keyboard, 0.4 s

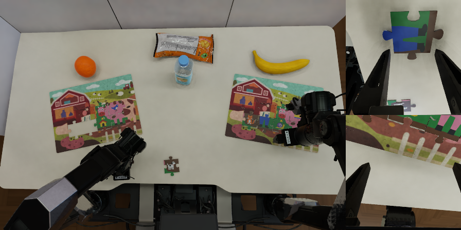R 330 781 72, -1 100 0, 99 1 10, 97. L -196 826 0, 0 100 0, -6 0 100, 53. Camera 849, -5 98 19, 100 5 0

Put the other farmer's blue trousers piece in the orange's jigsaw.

L> a3 f4 x1
